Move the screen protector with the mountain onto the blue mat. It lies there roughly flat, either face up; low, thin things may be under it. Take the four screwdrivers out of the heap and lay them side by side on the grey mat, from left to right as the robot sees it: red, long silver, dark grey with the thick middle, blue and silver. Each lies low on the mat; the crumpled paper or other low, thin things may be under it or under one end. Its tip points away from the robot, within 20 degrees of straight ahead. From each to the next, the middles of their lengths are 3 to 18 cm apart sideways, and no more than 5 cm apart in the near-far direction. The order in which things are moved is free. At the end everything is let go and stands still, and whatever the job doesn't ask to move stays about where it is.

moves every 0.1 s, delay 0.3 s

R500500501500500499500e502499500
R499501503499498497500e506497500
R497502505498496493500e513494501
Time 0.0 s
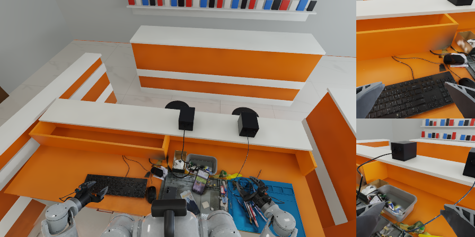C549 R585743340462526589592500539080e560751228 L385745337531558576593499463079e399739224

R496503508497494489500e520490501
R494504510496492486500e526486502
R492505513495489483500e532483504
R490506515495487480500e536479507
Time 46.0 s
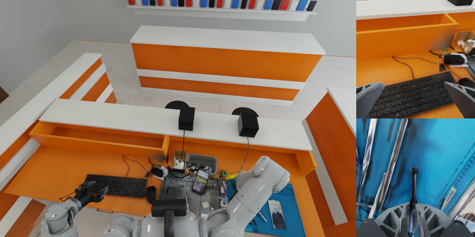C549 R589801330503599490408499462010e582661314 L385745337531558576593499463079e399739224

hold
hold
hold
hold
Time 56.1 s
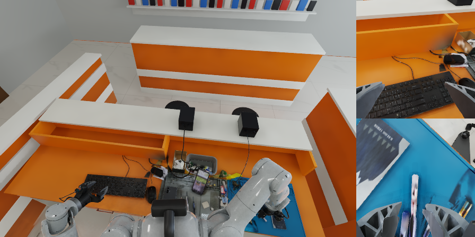C549 R622800308506599491414500449031e584665314 L385745337531558576593499463079e399739224

R500503500
R500504500
R500504500
R500504500
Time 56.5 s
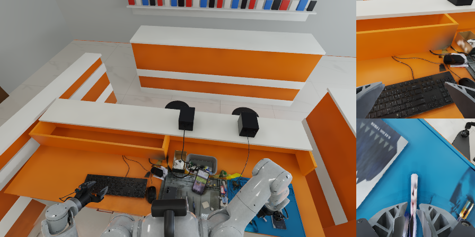C549 R622802309505599491413500450019e585665313 L385745337531558576593499463079e399739224

R500504500
R500504499
R501503500
R500504500
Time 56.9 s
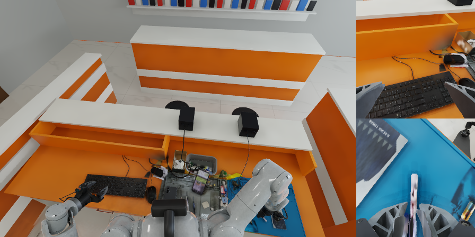C549 R621803309505599491413500450019e586666314 L385745337531558576593499463079e399739224

R500504500
R500503499
R501503500
R500504500
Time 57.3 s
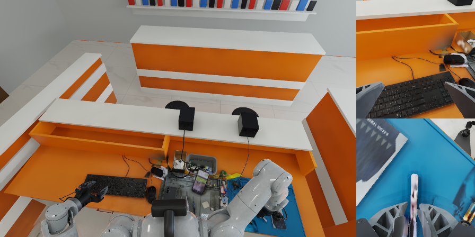C549 R621805308505599491413500450019e587668314 L385745337531558576593499463079e399739224

R500503500
hold
hold
hold
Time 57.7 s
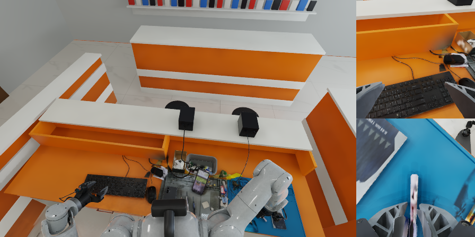C549 R621806308505599491413500450019e587668314 L385745337531558576593499463079e399739224

hold
R500500500500500500482
R500500500500500500482
R500500500500500500492
R500500500500500500492
R500500500500500500492
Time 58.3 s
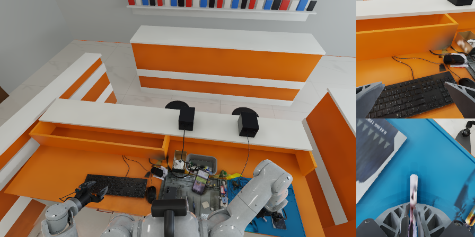C549 R622806308505599491413500450010e587668314 L385745337531558576593499463079e399739224

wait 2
R500496500
R500492500
R500486500
R500483501
R495481502
R489481502
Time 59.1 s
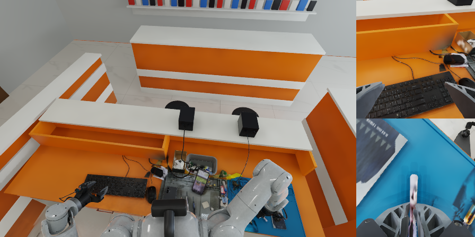C549 R622803308505599490413500450010e586666314 L385745337531558576593499463079e399739224

R478480503499503496492
R470479503497505492492
R459475505496506490492
R453471505495507488492
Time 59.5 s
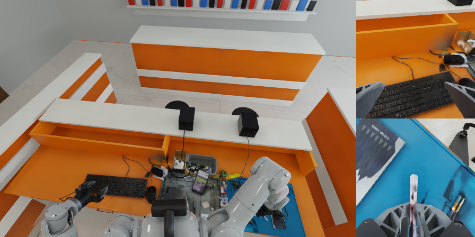C549 R618796308508599489412502452010e579659314 L385745337531558576593499463079e399739224

R449470506495506488492
R449470506495505488492
R451470506495506487492
R451470506495506487492
